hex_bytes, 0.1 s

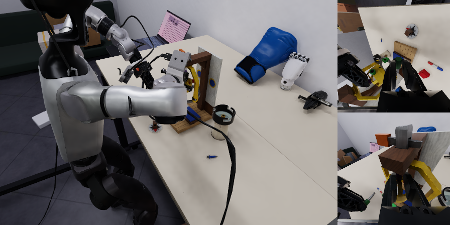R 51 375 639, 38 22 90, 91 11 -41, 15. L -59 444 651, 50 70 -50, -39 71 59, 13. Camera 585, 0 65 76, 100 1 0

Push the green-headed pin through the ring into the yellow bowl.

7F78017FE800800800FFF7F87F980680080C819FFF
